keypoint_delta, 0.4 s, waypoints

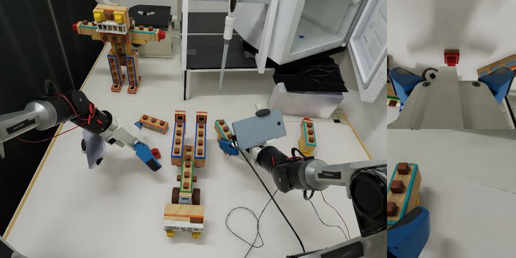R 149 640 528, -32 51 80, 93 0 37, 54. L -101 657 496, 46 86 20, -42 1 91, 52. Camera 705, 4 75 66, 100 -5 0

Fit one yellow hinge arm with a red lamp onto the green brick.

R493526516502495504494496501 L509530504500498505501500496
